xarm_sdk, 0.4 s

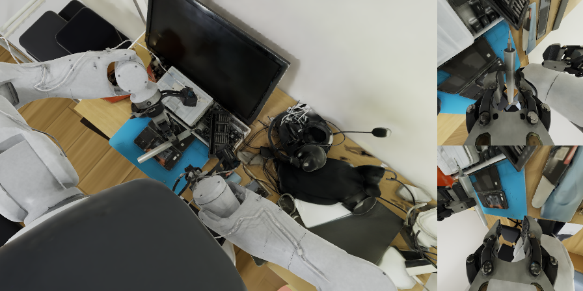R 214 119 112, 1 47 -88, -5 -88 -47, 44. L 244 243 102, -7 -64 -77, -20 -74 64, 18. Camera 203 -11 1010, 14 16 -98, 75 -66 0
right.set_servo_cartesian([214.3, 118.5, 111.8, -151.7, 1.0, -2.9])
right.set_gripper_position(308)
left.set_servo_cartesian([243.8, 242.9, 102.2, 140.1, -4.4, -11.4])
left.set_gripper_position(129)

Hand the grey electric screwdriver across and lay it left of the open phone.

right.set_servo_cartesian([238.7, 98.9, 82.8, -167.8, 0.6, -6.8])
right.set_gripper_position(310)
left.set_servo_cartesian([219.1, 278.4, 90.6, 148.1, -8.0, -28.1])
left.set_gripper_position(0)
